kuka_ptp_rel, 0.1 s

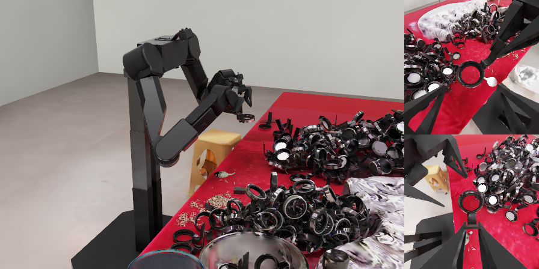R joints -28 21 34 -120 -56 19 79, 444 2 280, 19 74 -64, 97 -25 0, 21. L joints 10 -31 -25 140 35 6 -77, 423 105 275, 58 -51 -64, -68 -73 -3, 98. Torso joints 60. Base. Camera 951 -1727 835, -34 88 -34, 93 36 0

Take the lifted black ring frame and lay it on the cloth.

R: GRIP(0.0)
L: PTP_REL {A1 0.25, A2 0.00, A3 -0.61, A4 -0.99, A5 -0.31, A6 0.00, A7 0.26}
L: GRIP(93.6)
